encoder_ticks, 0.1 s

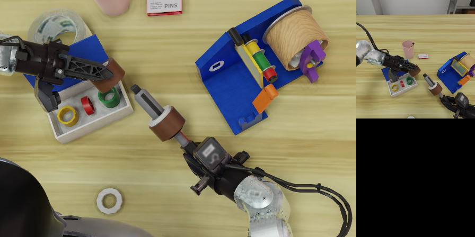R joints 21 -32 8 -22 12 15 40, 202 -98 57, 55 68 -48, -75 65 7, 20. L joints -68 48 -62 34 81 -64 33, 307 43 140, 2 -82 -57, -33 -54 77, 52. Camera 1 -204 877, 30 15 -94, 6 -99 -14
2284,1680,2141,1802,2188,2221,2502,20,1273,2592,1343,2438,2973,1317,2419,52

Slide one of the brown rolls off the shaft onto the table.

2284,1680,2141,1802,2188,2221,2502,0,1334,2672,1379,2265,2927,1372,2269,46
